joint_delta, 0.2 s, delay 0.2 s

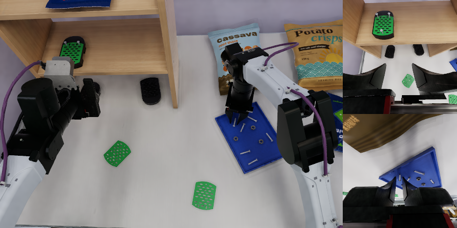R joints 20 140 116 -67 -1 34, 399 -135 16, -2 0 -100, -23 -97 1, 18. L joints -3 67 50 -9 -2 0, 370 292 217, 90 -1 -45, -1 -100 -1, 78. Camera -14 -12 852, 46 9 -88, 4 -100 -8

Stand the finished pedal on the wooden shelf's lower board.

R500500500500500500501 L384571426617372426499
